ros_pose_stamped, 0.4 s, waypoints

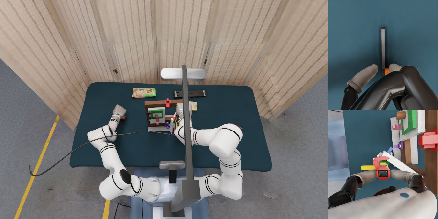R 376 -42 324, 1 17 -99, 100 -7 0, 21, tips 14 95 117, 4 118 150, -8 78 94, -25 82 77, -43 76 77. L 537 370 39, -1 7 -100, 93 -37 -3, 19, tips 17 96 113, 44 114 140, 34 75 79, 51 74 70, 61 80 51. Camera -129 49 1255, 51 -2 -86, -2 -100 0
right_pose: {position: {x: 0.3758, y: -0.0423, z: 0.3240}, orientation: {x: -0.729, y: -0.679, z: -0.061, w: 0.058}}
right_gripper: {position: 0.0213}
right_thumb: {thumb_x: 0.0140, thumb_y: 0.0955, thumb_z: 0.1169}
right_index: {index_x: 0.0045, index_y: 0.1185, index_z: 0.1496}
right_middle: {middle_x: -0.0080, middle_y: 0.0776, middle_z: 0.0940}
right_ring: {ring_x: -0.0247, ring_y: 0.0816, ring_z: 0.0774}
right_little: {little_x: -0.0432, little_y: 0.0756, little_z: 0.0773}
left_pose: {position: {x: 0.5368, y: 0.3701, z: 0.0390}, orientation: {x: -0.828, y: -0.560, z: -0.017, w: 0.032}}
left_gripper: {position: 0.0185}
left_thumb: {thumb_x: 0.0174, thumb_y: 0.0963, thumb_z: 0.1132}
left_index: {index_x: 0.0440, index_y: 0.1140, index_z: 0.1402}
left_middle: {middle_x: 0.0342, middle_y: 0.0754, middle_z: 0.0786}
left_ring: {ring_x: 0.0509, ring_y: 0.0743, ring_z: 0.0698}
left_little: {little_x: 0.0609, little_y: 0.0804, little_z: 0.0511}

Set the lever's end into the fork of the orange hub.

right_pose: {position: {x: 0.3755, y: -0.0427, z: 0.3196}, orientation: {x: -0.729, y: -0.680, z: -0.060, w: 0.058}}
right_gripper: {position: 0.0000}
right_thumb: {thumb_x: 0.0140, thumb_y: 0.0953, thumb_z: 0.1172}
right_index: {index_x: 0.0045, index_y: 0.1181, index_z: 0.1494}
right_little: {little_x: -0.0432, little_y: 0.0756, little_z: 0.0771}
left_pose: {position: {x: 0.5368, y: 0.3702, z: 0.0390}, orientation: {x: -0.827, y: -0.560, z: -0.017, w: 0.032}}
left_gripper: {position: 0.0244}
left_thumb: {thumb_x: 0.0172, thumb_y: 0.0965, thumb_z: 0.1127}
left_index: {index_x: 0.0439, index_y: 0.1131, index_z: 0.1399}
